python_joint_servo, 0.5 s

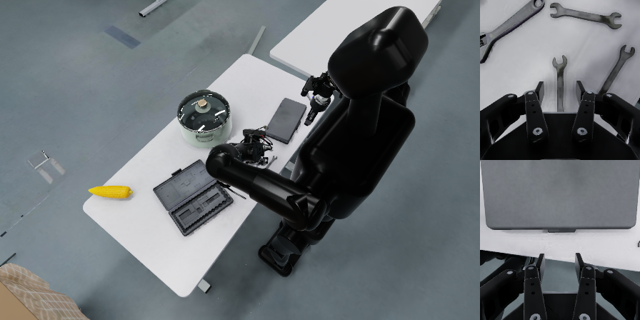R joints 77 -64 -27 115 -58 23 -30, 256 -305 80, 17 4 -99, 23 -97 0, 43. L joints -79 1 24 -79 68 -29 21, 326 18 22, 17 -22 -96, -83 -56 -1, 50. Camera -53 507 1113, 34 -37 -86, -75 -66 -1
right.servo_j([1.344, -1.111, -0.478, 2.005, -1.008, 0.407, -0.524])
right.gripper.move(0.043)
left.servo_j([-1.384, 0.019, 0.419, -1.383, 1.186, -0.504, 0.363])
left.gripper.move(0.050)

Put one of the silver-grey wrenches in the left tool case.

right.gripper.move(0.044)
left.servo_j([-1.346, 0.017, 0.399, -1.356, 1.216, -0.517, 0.356])
left.gripper.move(0.000)
